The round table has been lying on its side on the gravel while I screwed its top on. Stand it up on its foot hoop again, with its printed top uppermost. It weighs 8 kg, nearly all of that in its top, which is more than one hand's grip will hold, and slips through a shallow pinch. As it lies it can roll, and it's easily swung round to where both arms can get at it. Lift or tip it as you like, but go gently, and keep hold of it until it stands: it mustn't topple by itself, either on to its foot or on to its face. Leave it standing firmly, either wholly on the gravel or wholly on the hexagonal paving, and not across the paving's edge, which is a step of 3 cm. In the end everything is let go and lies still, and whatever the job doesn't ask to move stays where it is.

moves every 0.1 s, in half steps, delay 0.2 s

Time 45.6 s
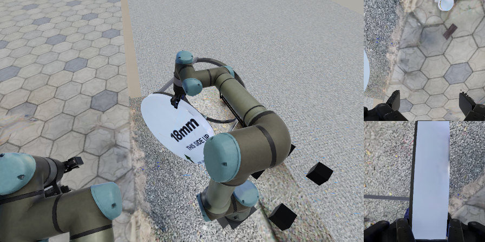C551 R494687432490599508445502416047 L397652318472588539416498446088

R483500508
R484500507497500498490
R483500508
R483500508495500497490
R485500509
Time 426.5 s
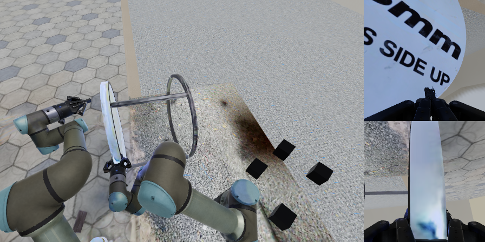C551 R409731376469535589405488471047 L375677434556527578430465562001

R502502501 L510506506
R502502501 L508506505
R501502503 L508506505
R502502501 L508506505502502501500
R502502501 L507506504
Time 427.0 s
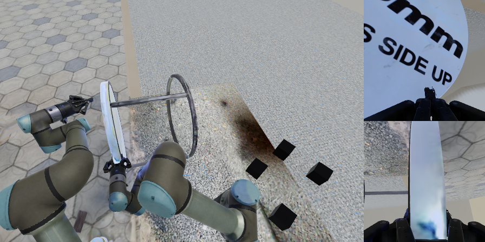C551 R409731376469535589405488471047 L377678435556527578430465562001

R502502501 L507504504
R502502501 L505502503
R502502501 L505502503
R501502503 L505502503
R501502503 L505504503
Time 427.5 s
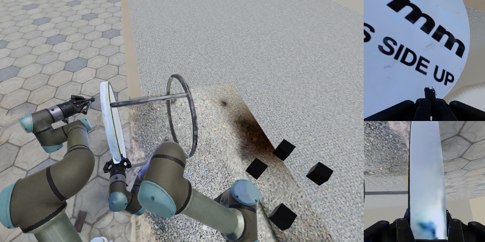C551 R409731376469535589405488471047 L378678435557526578431464563001

R502502501 L506504502
R502502501 L506504502
R502504501 L506504502
R501502503 L505502503
R502502501 L505502503
